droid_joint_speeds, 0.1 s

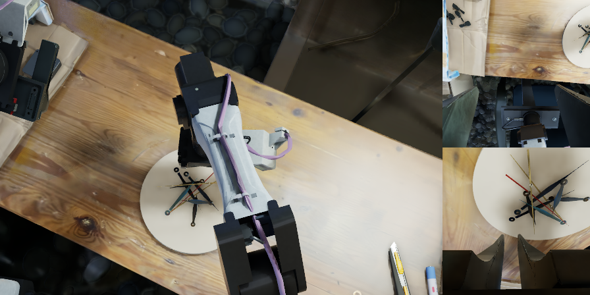R joints 36 130 111 -72 0 110, 343 62 68, -1 -1 -100, -96 -27 1, 15. L joints 12 85 111 -88 5 10, 271 279 327, 49 2 -87, 2 -100 -1, 87. Camera 20 -113 1111, 33 12 -94, 35 -94 0

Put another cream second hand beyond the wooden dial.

[0.21, -0.05, -0.16, 0.11, -0.02, -0.07, 0.82, 0.00, 0.00, 0.00, 0.00, 0.00, 0.00, 0.00]
